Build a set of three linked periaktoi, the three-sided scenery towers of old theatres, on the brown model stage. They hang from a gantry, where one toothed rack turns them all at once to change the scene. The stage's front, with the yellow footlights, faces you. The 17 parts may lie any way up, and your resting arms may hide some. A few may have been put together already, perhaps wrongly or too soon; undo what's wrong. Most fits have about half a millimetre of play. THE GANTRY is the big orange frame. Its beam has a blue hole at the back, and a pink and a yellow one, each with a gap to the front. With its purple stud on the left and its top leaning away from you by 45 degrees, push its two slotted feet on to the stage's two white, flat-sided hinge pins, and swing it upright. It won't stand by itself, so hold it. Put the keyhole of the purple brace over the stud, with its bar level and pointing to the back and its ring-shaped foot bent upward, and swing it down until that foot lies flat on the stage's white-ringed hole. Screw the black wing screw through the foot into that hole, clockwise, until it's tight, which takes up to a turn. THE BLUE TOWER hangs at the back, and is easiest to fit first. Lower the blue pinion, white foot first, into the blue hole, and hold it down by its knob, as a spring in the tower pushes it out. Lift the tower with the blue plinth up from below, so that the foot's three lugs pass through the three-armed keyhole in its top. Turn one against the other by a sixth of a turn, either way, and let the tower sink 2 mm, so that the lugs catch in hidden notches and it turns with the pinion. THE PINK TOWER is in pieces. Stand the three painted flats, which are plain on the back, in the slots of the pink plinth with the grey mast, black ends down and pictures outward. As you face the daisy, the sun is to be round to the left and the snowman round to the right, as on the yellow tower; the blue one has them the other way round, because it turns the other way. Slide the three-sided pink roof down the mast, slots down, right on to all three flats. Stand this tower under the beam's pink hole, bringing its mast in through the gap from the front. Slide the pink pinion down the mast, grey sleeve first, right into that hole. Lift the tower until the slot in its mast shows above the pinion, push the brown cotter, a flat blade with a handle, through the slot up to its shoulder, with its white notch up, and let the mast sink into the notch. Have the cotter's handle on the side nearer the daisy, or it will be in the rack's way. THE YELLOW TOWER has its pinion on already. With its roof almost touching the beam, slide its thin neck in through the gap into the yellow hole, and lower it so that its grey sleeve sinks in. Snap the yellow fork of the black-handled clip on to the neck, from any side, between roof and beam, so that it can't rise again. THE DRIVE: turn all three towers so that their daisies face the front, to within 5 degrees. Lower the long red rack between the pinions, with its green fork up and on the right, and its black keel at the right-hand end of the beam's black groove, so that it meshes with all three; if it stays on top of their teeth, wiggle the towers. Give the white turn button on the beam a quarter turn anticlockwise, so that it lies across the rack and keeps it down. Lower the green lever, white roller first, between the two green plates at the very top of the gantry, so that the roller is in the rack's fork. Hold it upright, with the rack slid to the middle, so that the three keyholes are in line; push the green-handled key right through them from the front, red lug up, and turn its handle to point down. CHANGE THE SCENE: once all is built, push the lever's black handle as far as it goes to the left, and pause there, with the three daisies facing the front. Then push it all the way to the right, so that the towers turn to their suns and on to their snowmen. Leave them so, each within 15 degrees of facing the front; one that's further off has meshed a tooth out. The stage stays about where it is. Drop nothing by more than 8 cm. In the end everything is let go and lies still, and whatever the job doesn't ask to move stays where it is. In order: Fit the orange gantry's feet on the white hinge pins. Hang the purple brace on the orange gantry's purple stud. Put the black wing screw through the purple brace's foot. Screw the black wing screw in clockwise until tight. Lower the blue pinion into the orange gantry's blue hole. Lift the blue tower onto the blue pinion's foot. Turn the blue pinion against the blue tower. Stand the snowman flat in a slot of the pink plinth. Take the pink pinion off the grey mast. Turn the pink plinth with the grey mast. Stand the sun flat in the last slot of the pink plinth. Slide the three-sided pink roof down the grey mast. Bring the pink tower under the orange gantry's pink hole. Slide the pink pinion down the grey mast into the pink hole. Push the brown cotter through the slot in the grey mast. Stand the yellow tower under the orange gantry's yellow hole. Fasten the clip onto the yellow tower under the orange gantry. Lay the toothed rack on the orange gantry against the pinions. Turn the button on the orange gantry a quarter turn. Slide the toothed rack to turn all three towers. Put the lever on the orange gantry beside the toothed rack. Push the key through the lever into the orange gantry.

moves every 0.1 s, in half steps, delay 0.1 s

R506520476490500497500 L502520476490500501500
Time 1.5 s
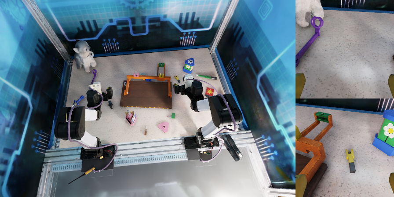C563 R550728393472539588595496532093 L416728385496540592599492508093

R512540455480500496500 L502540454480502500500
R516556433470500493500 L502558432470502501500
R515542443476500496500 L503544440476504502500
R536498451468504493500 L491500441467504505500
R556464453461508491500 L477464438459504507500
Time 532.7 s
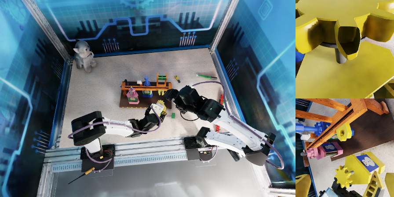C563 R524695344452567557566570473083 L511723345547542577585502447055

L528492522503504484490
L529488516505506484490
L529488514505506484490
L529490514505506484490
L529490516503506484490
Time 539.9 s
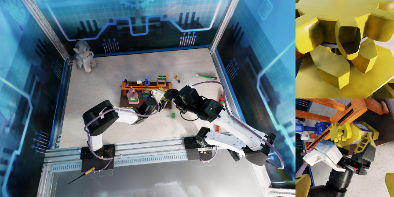C563 R524695344452567557566570473083 L514724367551538577584498446055

hold
L500502500500498500490
L500504500
L502506498
L502506496
L502506496
L502506496500498500490
L502508496
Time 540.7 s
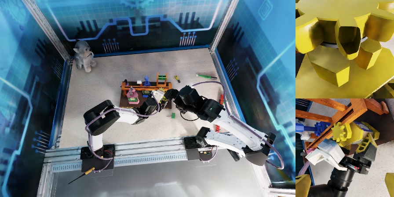C563 R524695344452567557566570473083 L515725367551538577584498446055

L503508494
L501508494
L501508494
L498508496
L498508496
L498508498
L496508498
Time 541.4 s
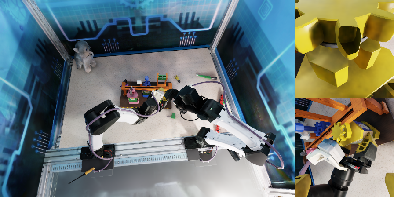C563 R524695344452567557566570473083 L515725367551538577584498446055

L496508498
L496508498
L498508498
L498508498
L498506498
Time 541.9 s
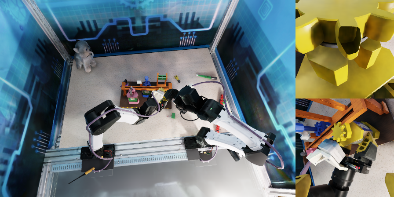C563 R524695344452567557566570473083 L515726367550537578585498447055

L498506498
L498506498
L498506498
L498506500
L498506500
L498506500
L498504498
L498504498
L498504500
L498504500498500502520
L498504498498500502520
L500504498498500502518
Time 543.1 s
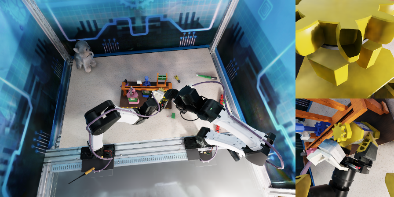C563 R524695344452567557566570473083 L514726367550538578585498447064

hold
L502496500
L502494502
L493490491
L485484483502498498500
L483484483
L480480476
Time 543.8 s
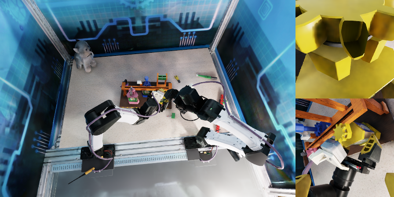C563 R524695344452567557566570473083 L514727367549540578585499447073

L478474472
L478468472
L480470476
L480474478
L478478478
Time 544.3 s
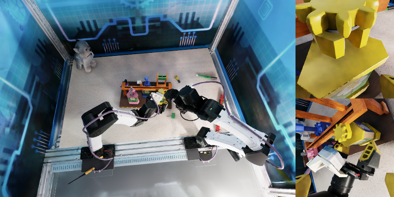C563 R524695344452567557566570473083 L513726364549539578585499447073

L478478476502500498500
L480478474
L482478478
L483482483
L485484489
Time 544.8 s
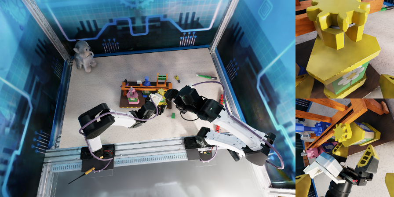C563 R524695344452567557566570473083 L511724361549539578585498447073

L485486491
L485486491
L485486491
L489486493
L496490496
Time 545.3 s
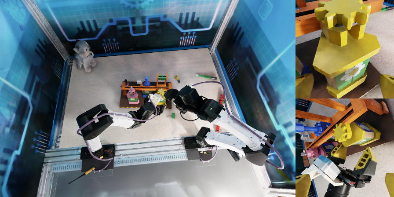C563 R524695344452567557566570473083 L510723360549539578585498447073

L498498496
hold
hold
hold
hold
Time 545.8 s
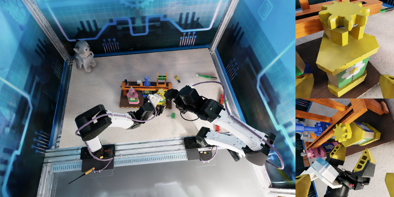C563 R524695344452567557566570473083 L509723360549538578585499447073

hold
R490480503508486499500
R479458506516470497500
R493436532528462496500
R506418553540458497500
R516430568547458494460
R511444565551456488460
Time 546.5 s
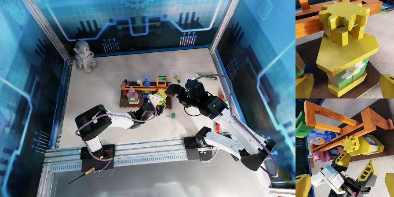C563 R528688351450562560570570486074 L509723360549538578585499447073

R494458542541460489470
R494468544543462486490
R503478554548466482495
R506484547539476485500
R510502547538476479500
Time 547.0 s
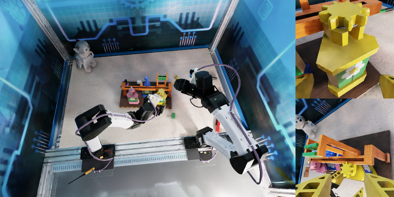C563 R534685363448554566578562510035 L509723360549538578585499447073

R512514551538476475500
R512514545532480479500
R516522548532482475500
R518522550537480471500
R518522546532484475500
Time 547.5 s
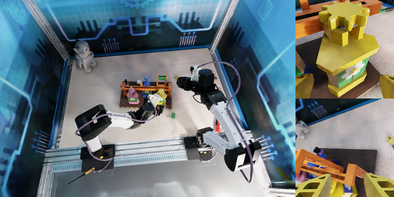C563 R540689372452551572585546524035 L509723360549538578585499447073

R522528548533484471500
R526526550537482469500
R520520544532484473500
R524524546533484471500
R526520552537484469500
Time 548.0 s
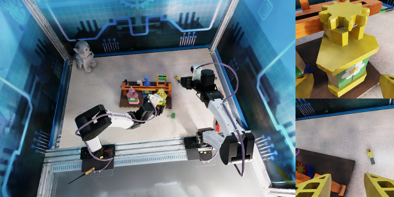C563 R547698381459550577591525532035 L509723360549538578585499447073

R526520548532486473500
R524528550530490472500
R522528552533490471500
R523530554533494471500
R520544550524496478500
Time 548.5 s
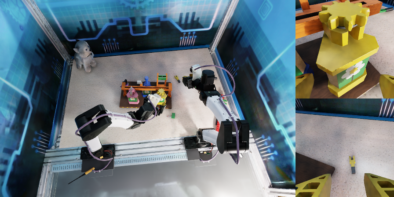C563 R554707390465546581593504538035 L509723360549538578585499447073

R514548549515498483500
R510556547509500489500
R509544537507502493500
R502550526501500494500
R494558518494498496500
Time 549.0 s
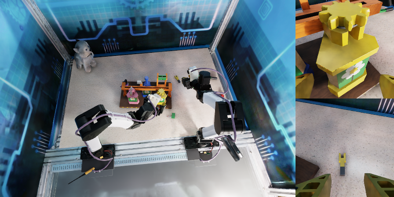C563 R556720397468549581592496539035 L509723360549538578585499447073

R489570513488496497500
R487564511488496499500
R487546511494496499500
R485532515
R483522517504496498500
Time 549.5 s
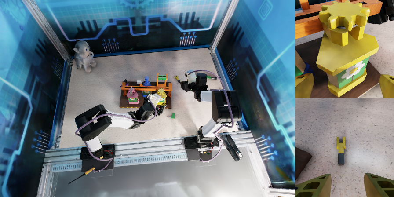C563 R556734398469558576592499539035 L509723360549538578585499447073

R483518515504496498500
R483514513504496500500
R485510511506496501500
R485510511506496501500
R485510509
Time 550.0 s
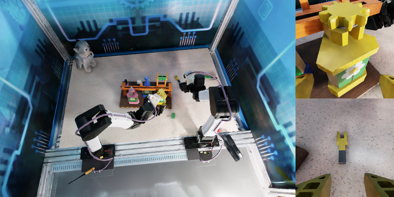C563 R555739399469559575592499539035 L509723360549538578585499447073

R485512509502496500500
R485512507
R488506505
R487500507
R489496507
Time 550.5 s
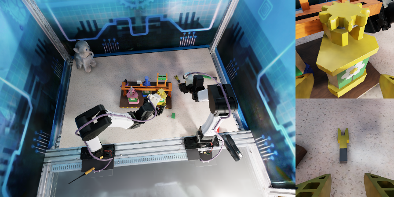C563 R554741399469560574592499540035 L509722360549538578585498447073

R489496507
R489498507
R489498507
R490498505
R494496505
R496494504
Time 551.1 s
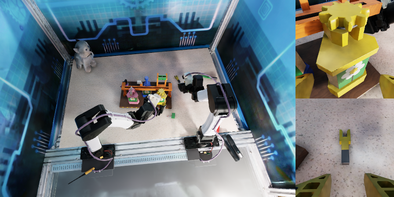C563 R553741400468559574591499540035 L509722360549538578585498447073

R498496504
hold
hold
hold
hold
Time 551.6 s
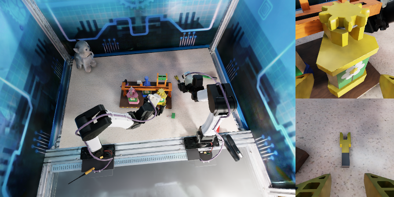C563 R553741401468558575591498541035 L509722360549538578585498447073

hold
R497502506
R495504514498502498500
R492506519
R492508519496502498500
R495514516494502497500
R497518514494502497500
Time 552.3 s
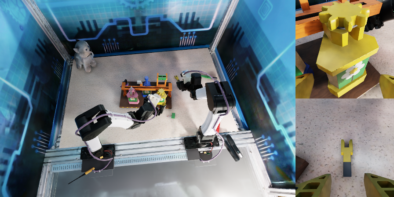C563 R551740404467557575591497542035 L509722360549538578585498447073

R497524508492502499500
R497526506492502499500
R500520502494502499500
R500516502494504499500
R500514504
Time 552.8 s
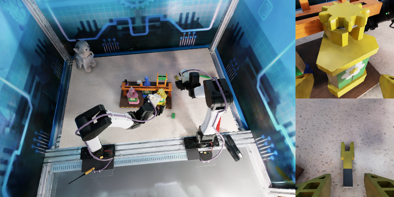C563 R549743407467559574591497542035 L509722360549538578585498447073

R499514506
R500516504
R502516502496502502500
R502514504
R502508504
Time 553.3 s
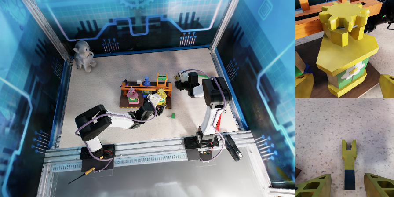C563 R548746408468560573591497542035 L509722360549538578585498447073

R502502502
hold
hold
R502500502498504502465
R502500502498504502465
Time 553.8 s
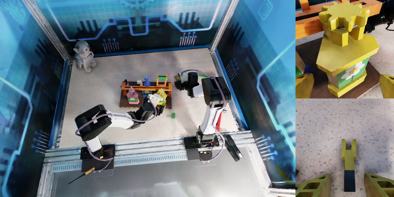C563 R548747408468561573591497542024 L509722360549538578585498447073

R502500500498502502487
R502502498498502500490
R502502496498502500490
R502504496498502500490
R503492494494502499490
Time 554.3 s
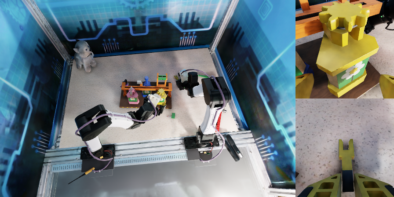C563 R549746408468560573591498542011 L509722360549538578585498447073

R503480490492502499490
R503462494496500500490
R500442498500500500490
R500446502
R500456502
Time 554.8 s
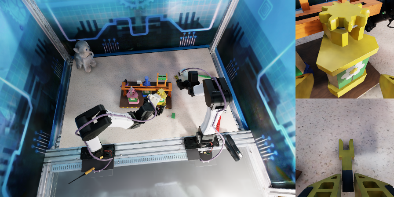C563 R549744408468562572591499541011 L509722360549538578585498447073

R500474498
R500482496
R500480498
R500478498
R500478500
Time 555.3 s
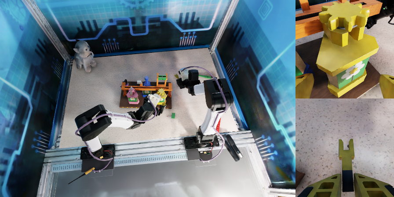C563 R549742408468562571591499541011 L509722360549538578585498447073

R500484502
R500494500
hold
hold
hold
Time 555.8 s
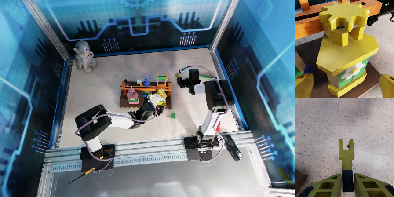C563 R549739408468561572591499541011 L509722360549538578585498447073

hold
L485500483499502512500
L471498463498502524500
L470478449504510524500
L471466443510518525500
L473464445514522523500
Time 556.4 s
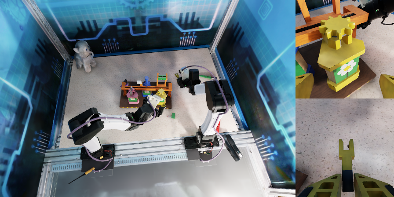C563 R549739408468562572591499541011 L508716354552537577583501444073

R504492498496510502490 L470480457522528530500
R506482497492520503490 L471494465525532534500
R500452498496524506490 L474514478527534538500
R494428503501524508490 L483518485527534536500
R494430503503520508490 L489516493526528530500
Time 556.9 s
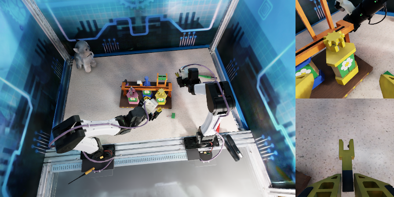C563 R548735408472562573594501535011 L503708347560532574572519434073

R494432499503522508490 L492508497526526524500
R495436492501522508490 L494502497526526520500
R493434487501522510490 L492498499529526518500
R494426481501524512490 L494498501531526519500
R496424476501528514490 L494498501531526519500
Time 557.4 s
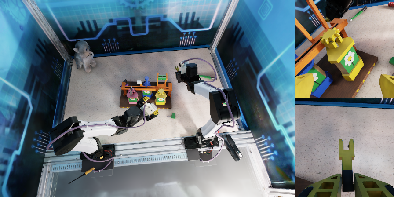C563 R545719407476556579596504526011 L501709346565530570559539429073

R498432472499528514490 L496498502531524517500
R499440460497530516490 L496498500531524517500
R504448448494534518490 L496496500533524517500
R507454444492534517490 L494496499533522517500
R510470433489536517490 L494496499533522515500
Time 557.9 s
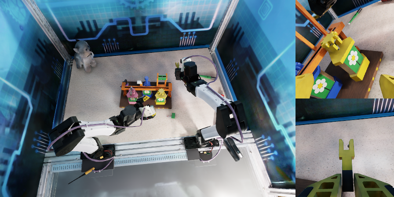C563 R541703400482552584598514513011 L500709347570526566545556431073

R517488423487538517490 L494498499533522515500
R517500415485538517490 L494496499533522515500
R526518410481540512490 L494498497533522515500
R536542407477542506490 L494502497533520517500
R542562405474544502490 L492504497533520517500
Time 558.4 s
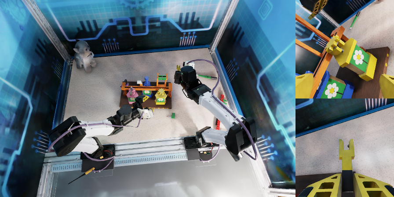C563 R539693385488551585596527497011 L498708347575520563533572439073

R542564427476538498490 L494504497525516512500
R546552428482540496490 L494506497525516512500
R551540422488542495490 L494508496527516514500
R550534408492544495490 L490512495531516517500
R536526409499538494490 L490514495533518519500
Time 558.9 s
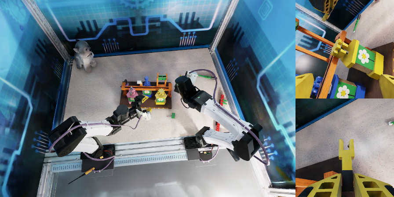C563 R541696370499557582593531479011 L496707346578514560524583450073

R519524413503530490490 L488514495535518519500
R512520425505524488490 L490516495533518519500
R499522440508518481490 L491518493531516517500
R488524453510512473490 L493518491529516516500
R469524459513504469490 L491516491529516516500
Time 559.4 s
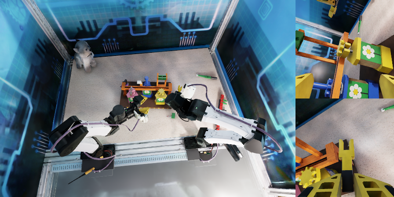C563 R535698353502556583591533475011 L494707346582509557513593466073

R478518472513504471490 L493514493525514514500
R478520474511500471490 L493518493523512514500
R474520476509494471490 L491522493521510516500
R461530469505488466490 L489526493521510516500
R472530476505490468490 L488524495517508513500
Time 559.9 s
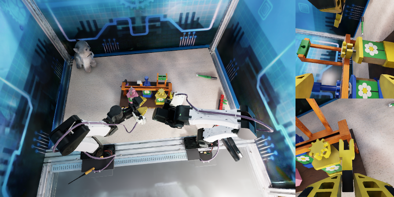C563 R524703345502555583596523482011 L492706345584505554506598481073

R469530481505490468490 L488526497513508513500
R471528487505490470490 L490528497509506511500
R469530489505488468490 L490530499505504510500
R473528492505488470490 L490532497503504510500
R476524496504490474490 L490528499501504510500
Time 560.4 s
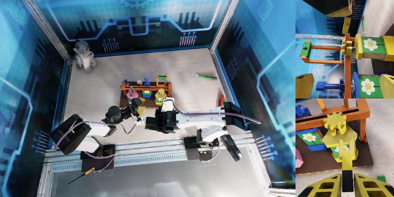C563 R515709340501557582599513491011 L490707345585504553502599490073

R478520498504490476490 L492526499499504508500
R491518507504494478490 L494526497499504508500
R501518514504496480490 L494528497499504508500
R508518519502498480490 L492528497499504508500
R512520521502500480490 L492528499499502508500
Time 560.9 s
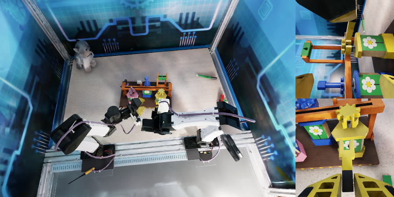C563 R510711339499556583599509495011 L489708345585504552500600493073

R518522524500502478490 L494528497499502508500
R520524524500502478490 L494528497499504508500
R519526518500500478490 L494528499497504508500
R517524511500500480490 L496526500497504508500
R517526508500500480490 L496526498495502508500
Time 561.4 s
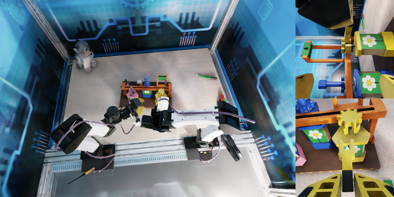C563 R510711342500556583600508495011 L489708345585504552499600495073

R520526506500500480490 L498524496496502506500
R520526506500500480490 L498516498
R520526506500500480490 L500510500
R520524506500500482490
R516518503499500486490
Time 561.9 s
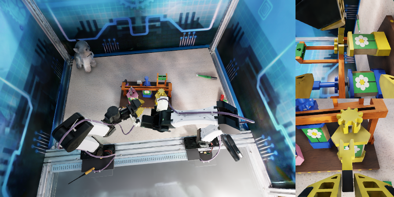C563 R511712343501556583600505495011 L488711344586507551496600493073

R510508503501500490490
R506502501
R506500501
R506498501
R506498501
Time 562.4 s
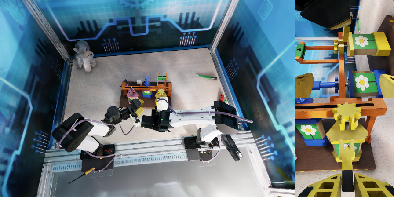C563 R512714343504557582600500495011 L488711344586507551496600493073

R504498500
R504498500
hold
hold
hold
